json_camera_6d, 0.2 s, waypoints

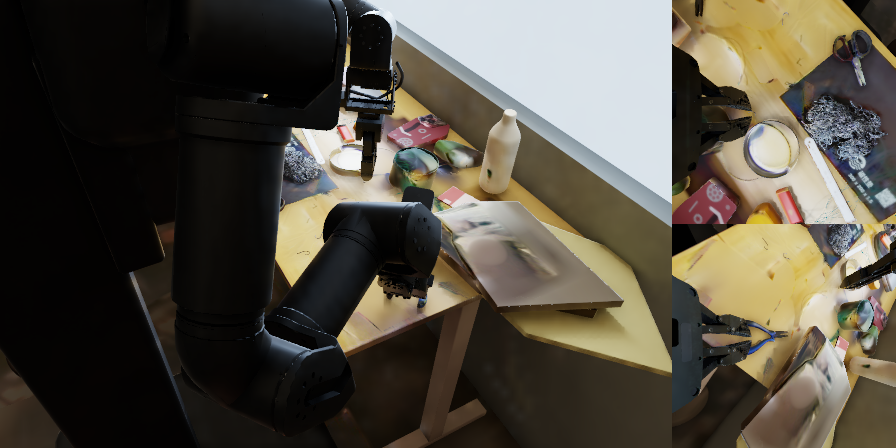R 135 124 991, 17 32 93, 95 19 -24, 8. L 76 -113 1252, 1 74 68, 18 -67 72, 13. Camera 783, 0 -74 -68
{"right": {"position": [0.135, 0.124, 0.991], "rotation": [0.257, -0.926, 0.276, 0.952, 0.193, -0.239], "gripper": 0.008}, "left": {"position": [0.076, -0.113, 1.252], "rotation": [-0.983, -0.118, 0.140, 0.183, -0.665, 0.724], "gripper": 0.013}}

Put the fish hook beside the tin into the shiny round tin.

{"right": {"position": [0.135, 0.123, 0.990], "rotation": [0.257, -0.926, 0.276, 0.952, 0.192, -0.239], "gripper": 0.008}, "left": {"position": [0.075, -0.110, 1.254], "rotation": [-0.985, -0.114, 0.133, 0.175, -0.667, 0.724], "gripper": 0.013}}
